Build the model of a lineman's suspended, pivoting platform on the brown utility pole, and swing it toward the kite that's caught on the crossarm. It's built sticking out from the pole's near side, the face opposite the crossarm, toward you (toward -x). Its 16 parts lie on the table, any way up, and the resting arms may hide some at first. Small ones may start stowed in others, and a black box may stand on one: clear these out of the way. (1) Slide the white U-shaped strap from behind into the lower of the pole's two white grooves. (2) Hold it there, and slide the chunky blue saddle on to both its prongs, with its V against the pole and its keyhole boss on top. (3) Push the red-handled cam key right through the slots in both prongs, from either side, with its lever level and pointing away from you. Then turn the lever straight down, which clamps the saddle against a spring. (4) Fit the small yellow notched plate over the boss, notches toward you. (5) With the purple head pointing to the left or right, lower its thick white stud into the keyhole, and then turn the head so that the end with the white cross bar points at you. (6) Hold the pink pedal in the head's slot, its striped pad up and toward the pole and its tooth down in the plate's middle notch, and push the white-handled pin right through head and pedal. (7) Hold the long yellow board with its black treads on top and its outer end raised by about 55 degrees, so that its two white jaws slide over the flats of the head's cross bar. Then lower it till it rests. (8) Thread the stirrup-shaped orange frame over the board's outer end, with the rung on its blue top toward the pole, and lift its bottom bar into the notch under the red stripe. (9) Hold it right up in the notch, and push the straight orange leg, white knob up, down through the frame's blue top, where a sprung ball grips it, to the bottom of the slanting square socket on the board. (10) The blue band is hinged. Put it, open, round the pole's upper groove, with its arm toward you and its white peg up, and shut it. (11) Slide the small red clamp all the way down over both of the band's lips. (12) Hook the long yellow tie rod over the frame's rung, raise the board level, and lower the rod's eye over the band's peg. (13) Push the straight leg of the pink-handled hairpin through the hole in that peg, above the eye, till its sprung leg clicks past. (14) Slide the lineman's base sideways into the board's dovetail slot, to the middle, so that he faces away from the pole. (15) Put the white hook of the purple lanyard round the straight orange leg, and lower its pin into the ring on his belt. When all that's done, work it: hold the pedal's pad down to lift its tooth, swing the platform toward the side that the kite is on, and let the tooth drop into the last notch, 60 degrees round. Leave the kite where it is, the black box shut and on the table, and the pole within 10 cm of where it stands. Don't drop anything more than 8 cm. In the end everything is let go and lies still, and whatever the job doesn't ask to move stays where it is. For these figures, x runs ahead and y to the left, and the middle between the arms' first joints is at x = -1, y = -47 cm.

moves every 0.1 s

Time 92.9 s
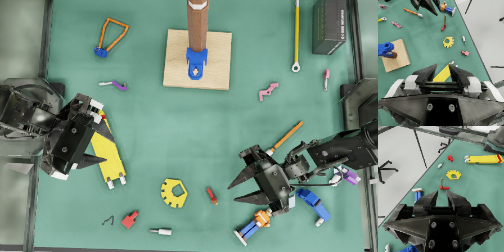C580 R518683242426555462454500589025 L454656265555581478460502408034

L503505492499497502500
L503504492499497502500
L502504491500498502500
L502504492500498501500
L503502495
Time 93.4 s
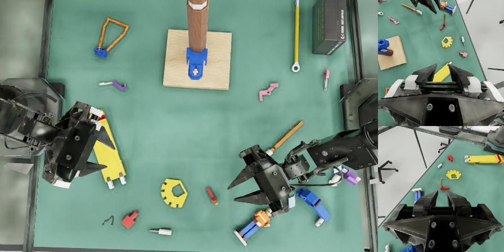C580 R518683242426555462454500589025 L454657262554581479464500407034

L503501498
L502502499
L503501499
L503501499
L502501499
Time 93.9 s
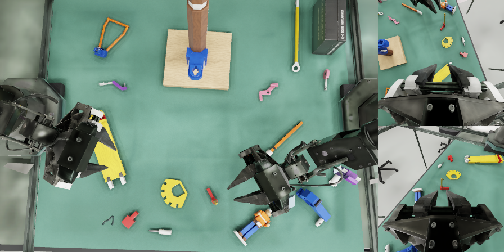C580 R518683242426555462454500589025 L454658261554582479464500407034

hold
hold
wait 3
R493505498
R485510496
R481512493500499500500
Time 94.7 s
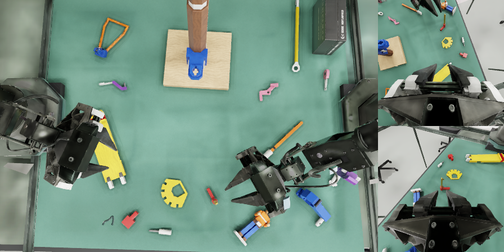C580 R516686241427556461454500589025 L455658261554582479464500407034

R480509493
R484506495
R486504496
R488503496
R489502496499500501500
